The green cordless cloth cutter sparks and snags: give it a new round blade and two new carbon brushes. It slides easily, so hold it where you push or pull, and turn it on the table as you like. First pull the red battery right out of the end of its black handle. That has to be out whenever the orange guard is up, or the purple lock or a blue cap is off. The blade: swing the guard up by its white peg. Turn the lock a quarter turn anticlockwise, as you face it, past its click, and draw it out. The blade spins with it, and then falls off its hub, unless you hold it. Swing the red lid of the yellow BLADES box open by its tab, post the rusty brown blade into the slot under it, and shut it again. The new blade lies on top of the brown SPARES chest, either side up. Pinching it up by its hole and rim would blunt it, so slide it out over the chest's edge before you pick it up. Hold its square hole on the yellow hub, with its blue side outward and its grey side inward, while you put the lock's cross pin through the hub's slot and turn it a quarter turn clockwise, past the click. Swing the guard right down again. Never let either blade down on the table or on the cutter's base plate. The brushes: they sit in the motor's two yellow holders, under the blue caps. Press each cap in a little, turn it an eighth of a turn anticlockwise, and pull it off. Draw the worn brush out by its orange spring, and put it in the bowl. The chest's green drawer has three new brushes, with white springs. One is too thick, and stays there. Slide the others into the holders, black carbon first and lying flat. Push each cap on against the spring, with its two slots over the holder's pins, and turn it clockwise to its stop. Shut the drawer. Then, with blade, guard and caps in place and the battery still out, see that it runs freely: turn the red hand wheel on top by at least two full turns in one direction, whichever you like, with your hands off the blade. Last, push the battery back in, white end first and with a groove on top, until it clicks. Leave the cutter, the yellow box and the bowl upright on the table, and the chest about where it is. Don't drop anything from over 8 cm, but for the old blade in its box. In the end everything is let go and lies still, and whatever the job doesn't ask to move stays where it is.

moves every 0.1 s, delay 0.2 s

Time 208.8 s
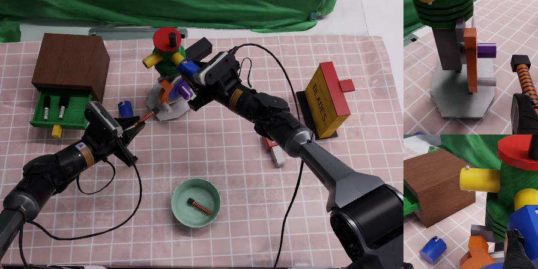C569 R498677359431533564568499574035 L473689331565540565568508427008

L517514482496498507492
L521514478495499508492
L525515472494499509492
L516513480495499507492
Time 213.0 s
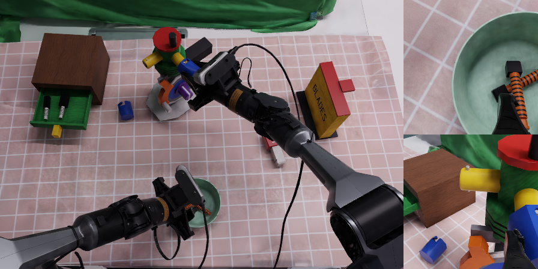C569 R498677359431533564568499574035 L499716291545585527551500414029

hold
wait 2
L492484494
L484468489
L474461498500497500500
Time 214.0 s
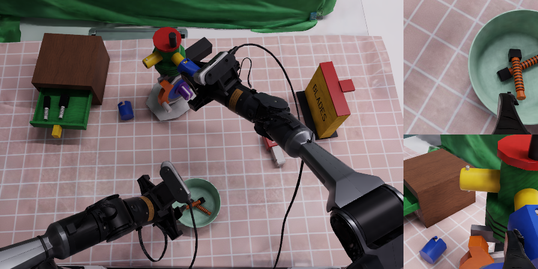C569 R498677359431533564568499574035 L492705292544585530555501417029

L476495536502488499500
L475496536502488499500
L475497535502488499500
L473497534502488499500
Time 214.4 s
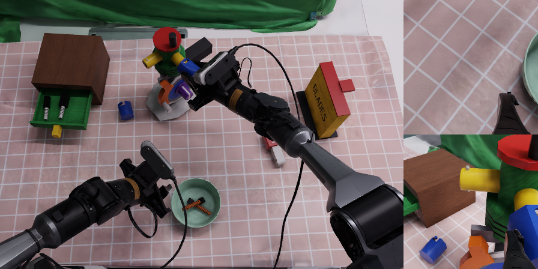C569 R498677359431533564568499574035 L483703303539585537566502425029

L471497534503488499500
L470497533503488499500
L469497532503488498500
L468496532503487498500
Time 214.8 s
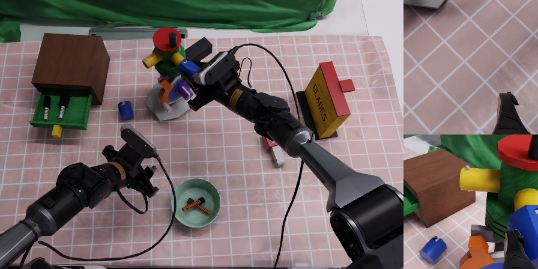C569 R498677359431533564568499574035 L473704313533584543576503435029

L468495531504488498500
L468493532504488498496
L468492532505488498500
L469491532505488498500
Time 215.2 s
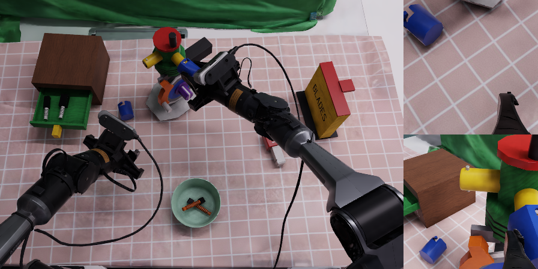C569 R498677359431533564568499574035 L463704322527583549585504447028

L468490533505488498500
L467490533505488497500
L467489533505488497500
L466490531505488497500
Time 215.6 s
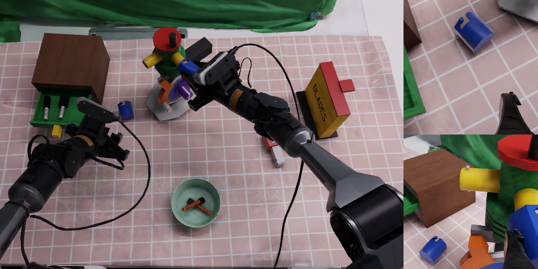C569 R498677359431533564568499574035 L452702332521580556591504459026

L465490530505488498500
L465491529505488498500
L462493526505488498500
L459496523505487498500
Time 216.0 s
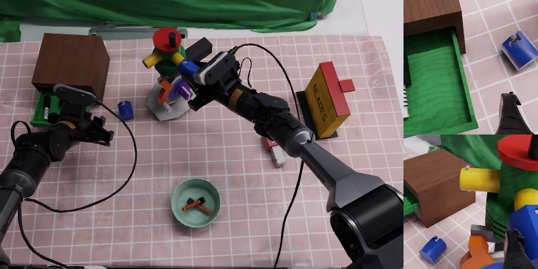C569 R498677359431533564568499574035 L442700341515578561596503472026

L458497520504488498500
L457500514503488499500
L457503509502488499500
L459504506502488499500
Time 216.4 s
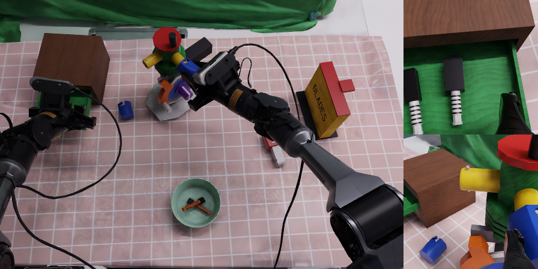C569 R498677359431533564568499574035 L429700347508575565599502485026

L470503504501491499500
L475503501501493500495
L478504499500494500495
L478504498500494500500
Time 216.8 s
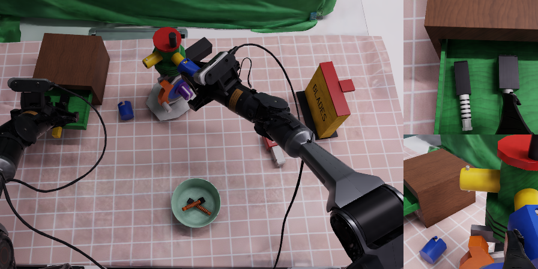C569 R498677359431533564568499574035 L418702349501575566600501497025

L481505497500495499500
L484505497500495499500
L487504497500496500500
L488504497500496500500
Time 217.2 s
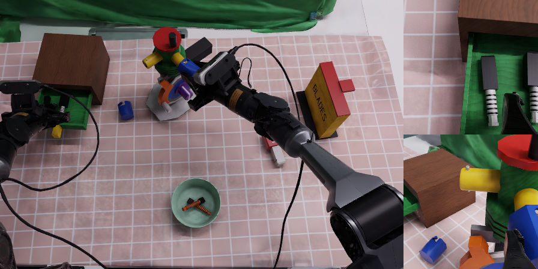C569 R498677359431533564568499574035 L412703348498575566600501502022

L488504497500496500500
L488504498500496499500
L489503498500497499500
L492502499
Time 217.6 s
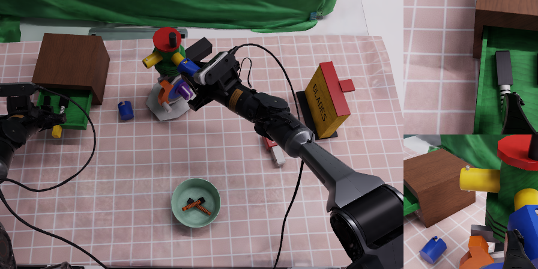C569 R498677359431533564568499574035 L409704348496575566600501505022

L495502499
L496501499
L496501499
L497501499
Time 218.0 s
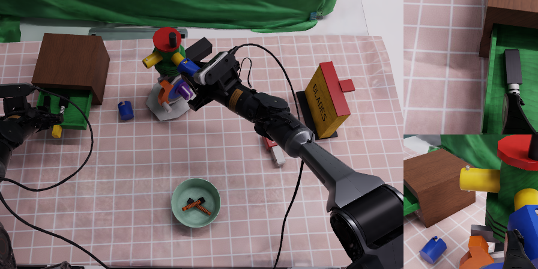C569 R498677359431533564568499574035 L408705347495575566600500507022

L497501499
L498501499
hold
hold
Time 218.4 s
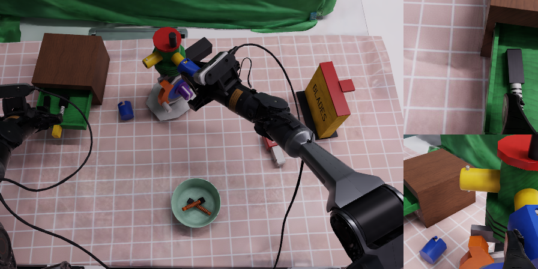C569 R498677359431533564568499574035 L407705347495575566600500508022

hold
hold
L499507507
L500514514
L500518519
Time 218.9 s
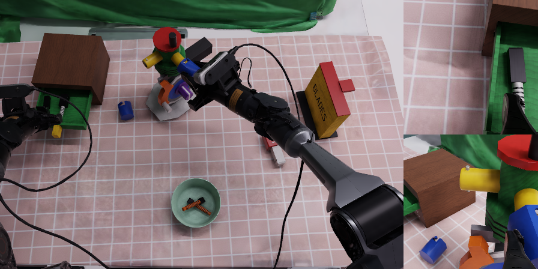C569 R498677359431533564568499574035 L407705347495575566600500508022

L499517522
L501508518
L502502511
L503500505
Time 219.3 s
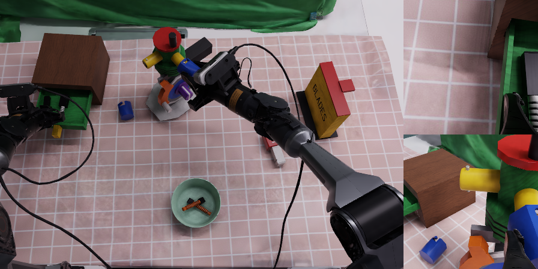C569 R498677359431533564568499574035 L405712352494576565600500509022

L502500503
L502500503
L502500502
L502500501500501500478
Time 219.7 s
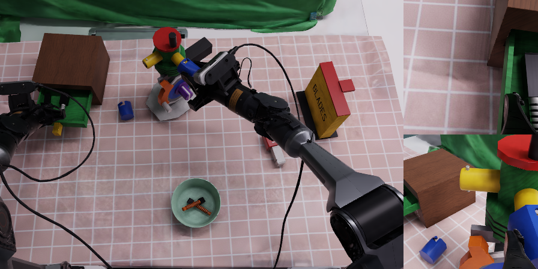C569 R498677359431533564568499574035 L405712353494575566600500509022

L502500500500501500478
L501500500500500500492
L501500500500500500493
L501500500500500500493
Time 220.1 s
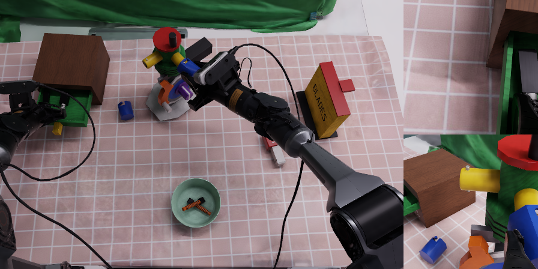C569 R498677359431533564568499574035 L406712354494575566600500508008

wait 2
L500489498
L500478496
L500468495
L499462495
L498471497
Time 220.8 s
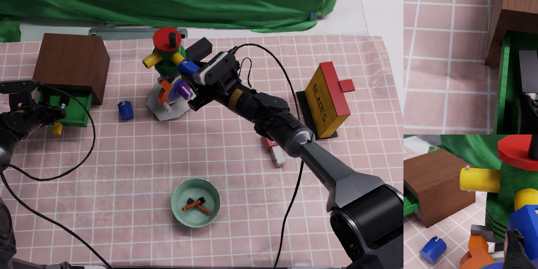C569 R498677359431533564568499574035 L406710353494576565600501508008

L498483498
L498491498
L498493499
L498492499
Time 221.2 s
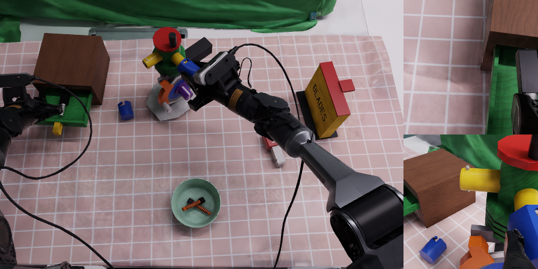C569 R498677359431533564568499574035 L407704352495576565600501507008

L497492499
L497494500
L498496500
L499498500
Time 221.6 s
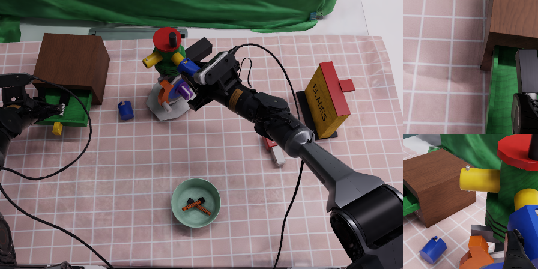C569 R498677359431533564568499574035 L407703352495576565600501507008

hold
hold
hold
hold
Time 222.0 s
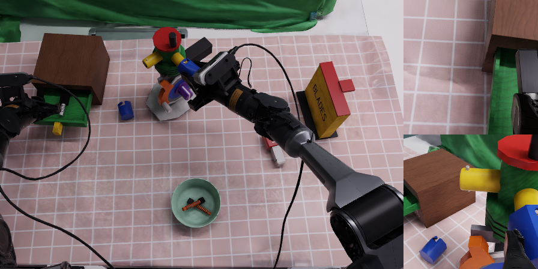C569 R498677359431533564568499574035 L406702352494575566600501508008

L501508501
L501515503
L501521503
L501527503
L500529502
L500529502
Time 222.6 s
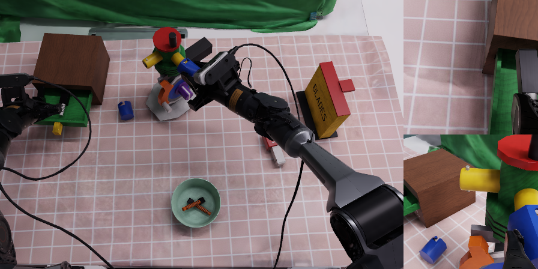C569 R498677359431533564568499574035 L406704353494575566600500508008

L501522501499500500514
L501514500498500500514
L501509499498500500510
L501508499
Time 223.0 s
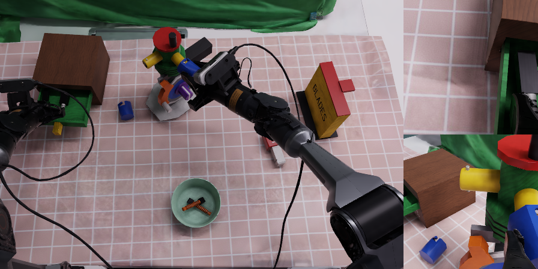C569 R498677359431533564568499574035 L406710354495574567600500508015

L502508499
L502508499
L502506499
L501504499
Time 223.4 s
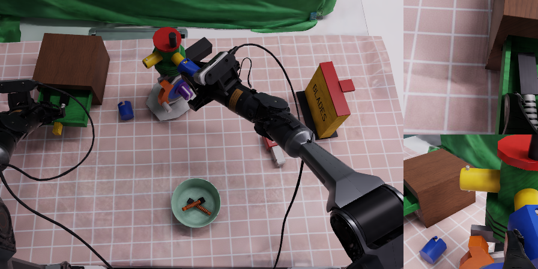C569 R498677359431533564568499574035 L406711354495575566600500508020

L501487486
L502472472
L502474475
L501485484
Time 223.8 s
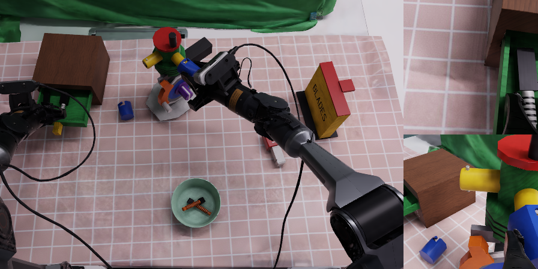C569 R498677359431533564568499574035 L406710352495575566600500508020

L500496493
L499499495
L499498496
L499498496
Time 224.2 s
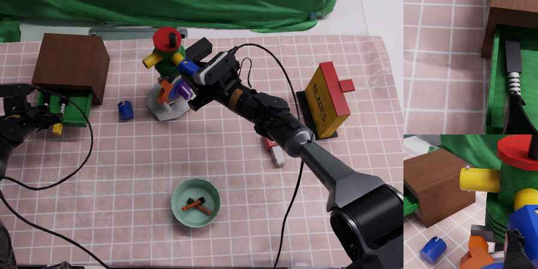C569 R498677359431533564568499574035 L407705348495575566600501507020

L500498497
hold
hold
hold
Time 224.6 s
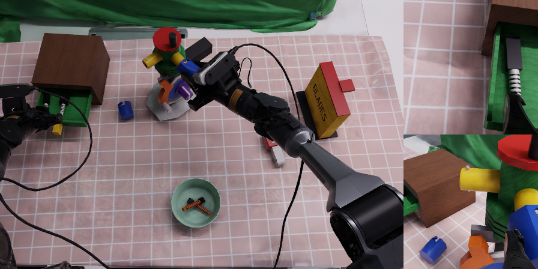C569 R498677359431533564568499574035 L407705347495576565600500507020

hold
L499507508
L498514517501499500500
L498520523
L497521527
L498513521
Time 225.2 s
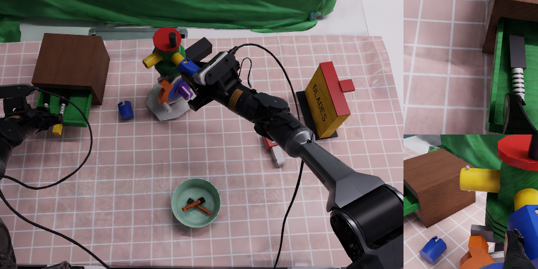C569 R498677359431533564568499574035 L406708348495576564600499509020

L499507513
L501503507
L501501505
L501501505
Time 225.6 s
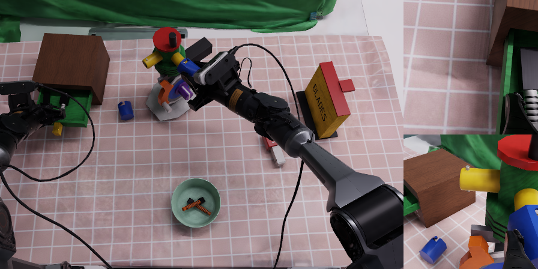C569 R498677359431533564568499574035 L406712353494575565600500509020

L501501504
L500500503500500500480
L500499502500500500480
L500499501500500500488
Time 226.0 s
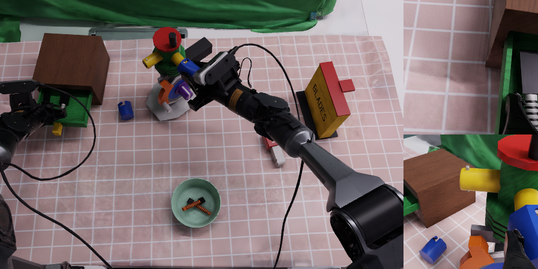C569 R498677359431533564568499574035 L406712354494575566600500509016

L500499500500501500488
L500500500500501500488
hold
hold
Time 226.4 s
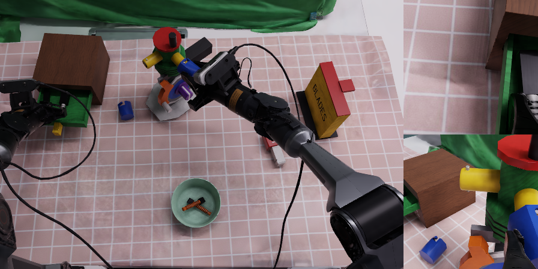C569 R498677359431533564568499574035 L406712354494575566600500509013

L499489498
L499478496
L500470494
L499465493
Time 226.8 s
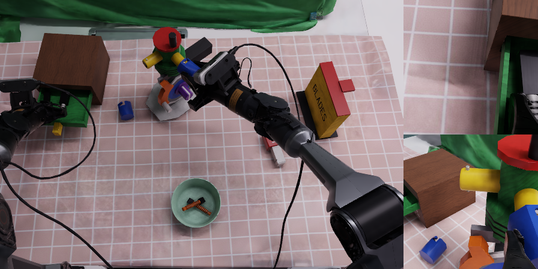C569 R498677359431533564568499574035 L406711354495575566600500508013

L498475494
L498486496
L498494497
L498496498
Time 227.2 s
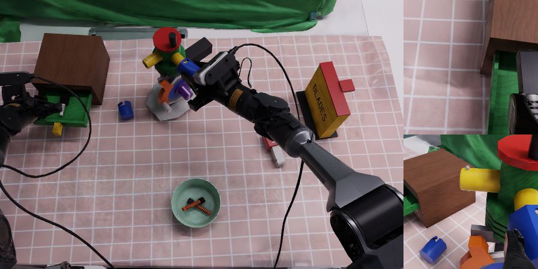C569 R498677359431533564568499574035 L407703353495576565600500507013

L498496499
L498496499
L498496499
L499497499
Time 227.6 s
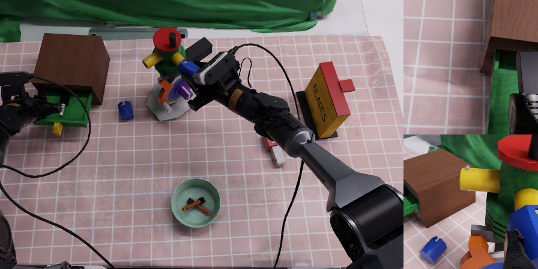C569 R498677359431533564568499574035 L406703353495576565600500507013

hold
hold
hold
hold
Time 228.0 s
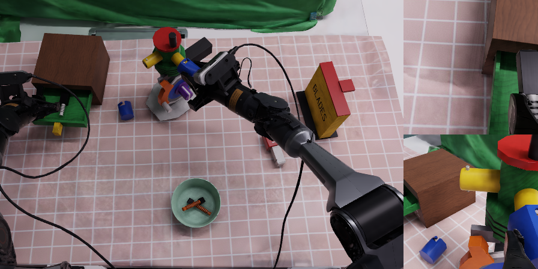C569 R498677359431533564568499574035 L406702353495575566600500508013

L514494497499507500490
L528488495498515500490
L526489495499514500490
L532487498500517500490
L537485499500518500490
L534486500500517500490
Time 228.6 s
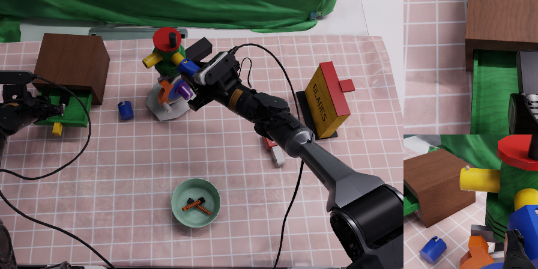C569 R498677359431533564568499574035 L411699351502576565600500497013

L537484500500517500490
L540483501500518500490
L539484501500517500490
L540483501500518500490
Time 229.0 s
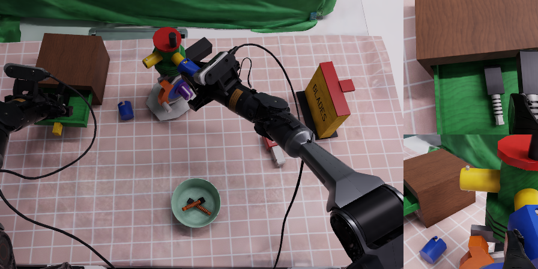C569 R498677359431533564568499574035 L421694351513577563598500479013

L542483502500519499490
L538486502500517499490
L539486502500518499490
L541487502499520499490
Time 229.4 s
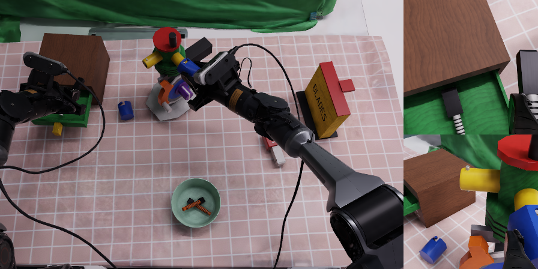C569 R498677359431533564568499574035 L433688351525576560592501461013

L535491502499517499490
L537491502499518499490
L540490502499519498490
L535492502499517498490
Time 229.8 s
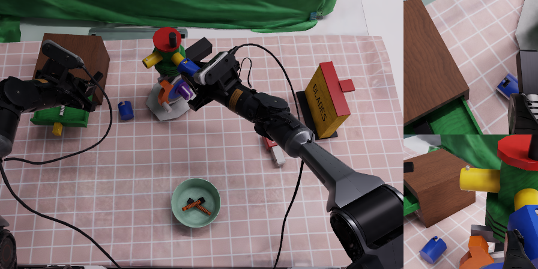C569 R498677359431533564568499574035 L444682352535576555584501445013

L534493501499515499490
L532495501499513499490
L531496502499512499490
L527497501499511499490
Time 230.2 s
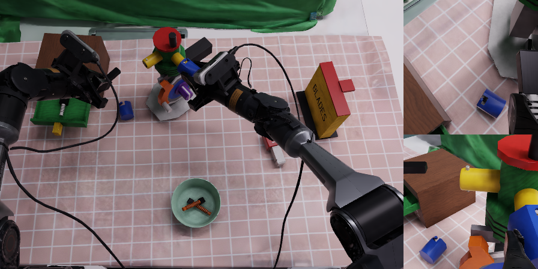C569 R498677359431533564568499574035 L454678353545575548573500432013

L520499501499508499490
L517501502499506499490
L515503504499504499490
L515504505
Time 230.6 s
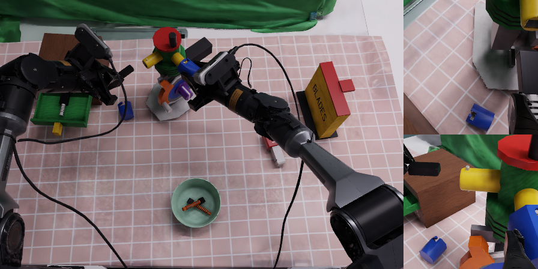C569 R498677359431533564568499574035 L460676353549575544567500426013

L514504505
L513504505
L512504505
L511504505
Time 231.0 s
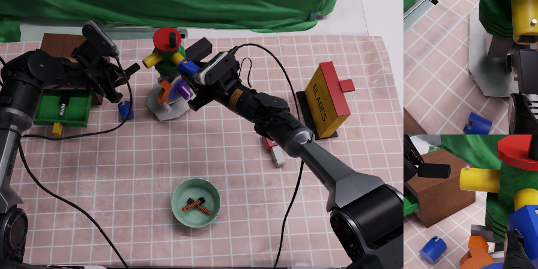C569 R498677359431533564568499574035 L463675355550575543565500424013

L509504504
L506504503
L505505502
L504505502
